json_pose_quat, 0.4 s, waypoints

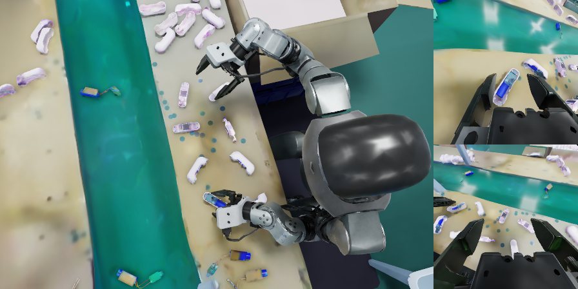R 238 -266 185, 73 37 -58, 41 -91 -6, 82. L 269 38 64, 75 -29 -60, -12 -94 31, 54. Camera 266 48 864, -3 -21 -98, -99 16 0
{"right": {"position": [0.238, -0.266, 0.185], "rotation": [0.124, -0.871, -0.175, -0.442], "gripper": 0.082}, "left": {"position": [0.269, 0.038, 0.064], "rotation": [0.170, 0.894, 0.013, 0.415], "gripper": 0.054}}

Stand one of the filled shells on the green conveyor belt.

{"left": {"position": [0.251, 0.006, 0.066], "rotation": [0.187, 0.904, -0.049, 0.383]}}
